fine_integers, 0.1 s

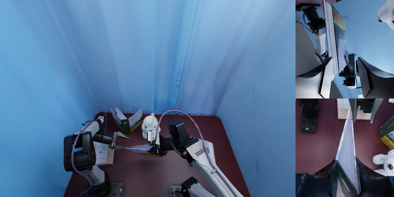R 149 -11 238, 3 90 -44, 99 4 15, 25. L 205 123 165, 0 -91 -41, 94 -14 32, 45. Camera -115 -22 881, 69 4 -72, 5 -100 -1
14891,-1095,23800,-14581,-16649,-10733,2540,20547,12285,16528,17038,11807,-7641,4550

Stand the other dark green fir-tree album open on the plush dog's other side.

17023,-380,25129,-14235,-17078,-12140,0,20630,12210,16826,17083,11797,-7631,4652
